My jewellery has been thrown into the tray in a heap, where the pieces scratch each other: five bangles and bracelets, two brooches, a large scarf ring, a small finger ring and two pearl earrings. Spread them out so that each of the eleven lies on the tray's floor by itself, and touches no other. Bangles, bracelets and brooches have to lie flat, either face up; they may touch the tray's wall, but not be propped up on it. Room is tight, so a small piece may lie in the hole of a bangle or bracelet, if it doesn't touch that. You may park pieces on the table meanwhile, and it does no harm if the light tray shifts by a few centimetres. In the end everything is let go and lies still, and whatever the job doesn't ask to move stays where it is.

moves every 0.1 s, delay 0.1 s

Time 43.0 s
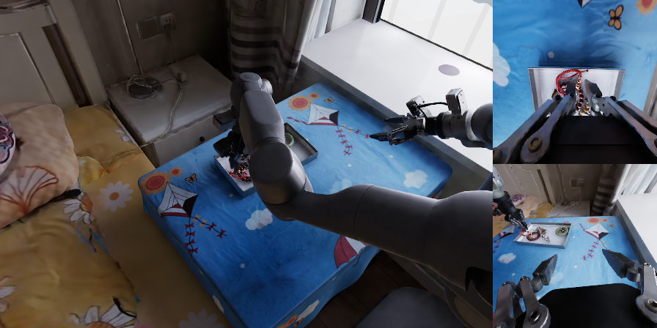C548 R593682451439558554566500575089e728644396 L488721443486599499444493582018e515629356

L503507500
L502504500
L502502500
L502501500
L502501500
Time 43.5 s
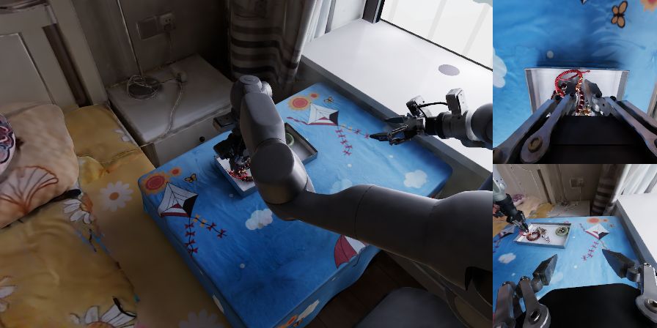C548 R593682451439558554566500575089e728644396 L488723443486599498444493582018e516630356

L502501500
L502501500
hold
L501500500499500500481
L501500500499500500481
L500500500499500500488
L498499500500500500495
L499499500500500500495
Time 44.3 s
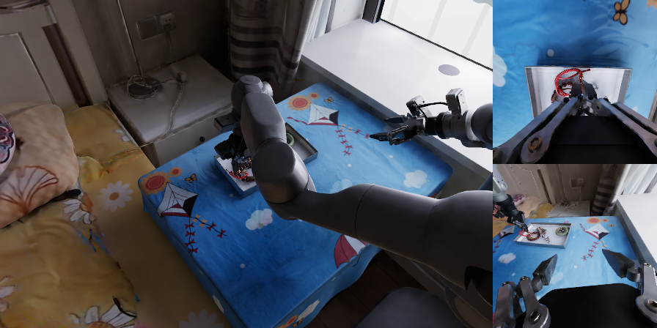C548 R593682451439558554566500575089e728644396 L489723443486599498444494583005e516630357

L500499500500500500495
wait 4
L501494501
L502488502
L503479504
L505475505
L503483504
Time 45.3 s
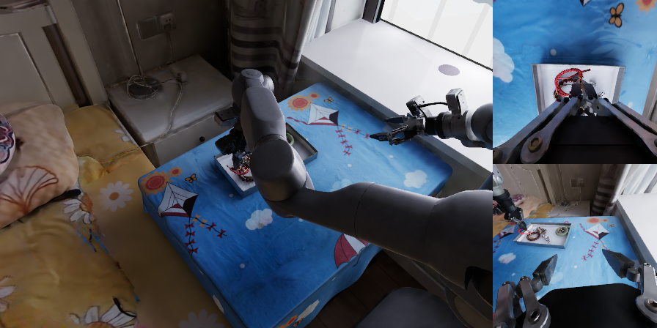C548 R593682451439558554566500575089e728644396 L490717443487599497444495583005e515628357

L501494502
hold
hold
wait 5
L510500505503500498495
L521500510506500497495
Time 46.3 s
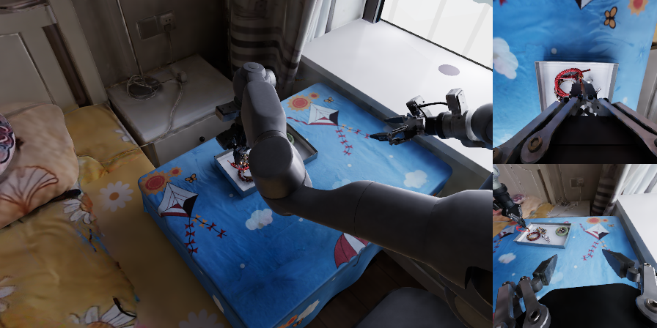C548 R593682451439558554566500575089e728644396 L491714444487599498444494583005e514627356

L531500516508500496495
L536499518509501495495
L533499516508501496495
L531499516509500496495
L534498518510500495495
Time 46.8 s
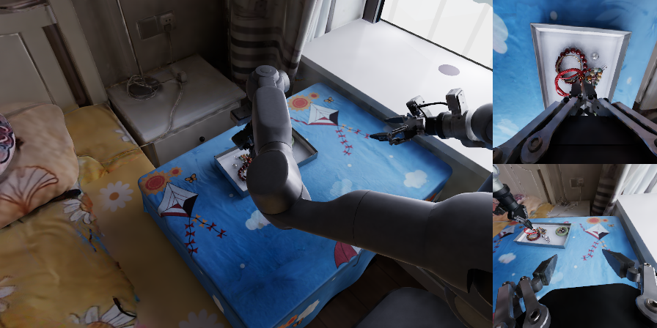C548 R593682451439558554566500575089e728644396 L505715451493599511443487581005e514632352

L534498516509501495495
L534498516509501495495e510522493
L534499517509500495495e513525494
L535499517509500495495
L535498517509500495495
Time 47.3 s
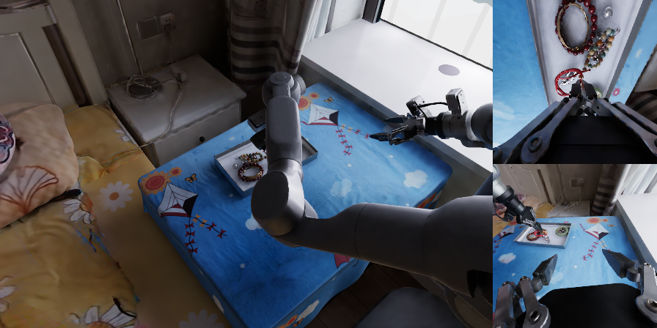C548 R593682451439558554566500575089e728644396 L521714459500597526442479579005e517642348

L535498518509500495495
L534499516509501495495
L527507512507501497495e518522496
L518513508504500498495e519520498
L516516506502500497495
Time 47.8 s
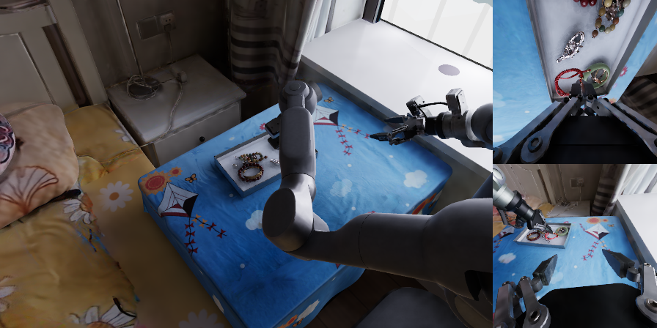C548 R593682451439558554566500575089e728644396 L535716466506592538441472576005e523650346

L509513506502499498495
L504508504
L502507502
L500506502
L500508501
